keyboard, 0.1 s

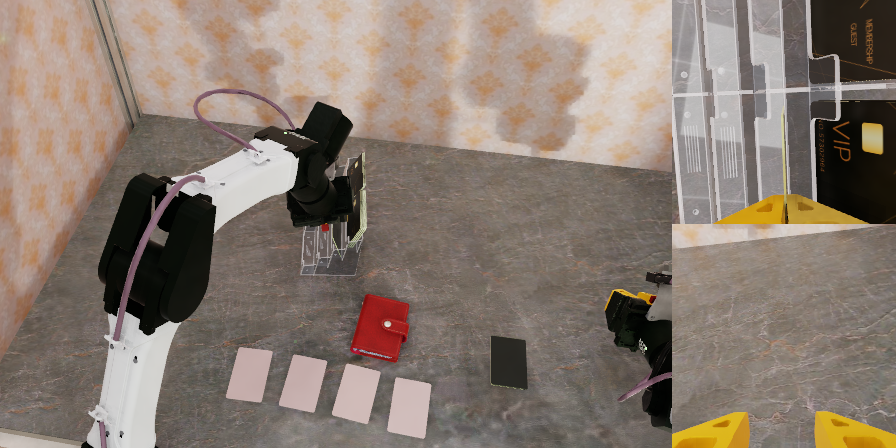R 433 771 520, 2 36 93, 99 14 -8, 27. L -7 770 681, 24 90 35, 97 -25 -2, 0. Camera 868, 0 76 65, 100 0 0

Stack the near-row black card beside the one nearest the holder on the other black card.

L> a1 r3 x1
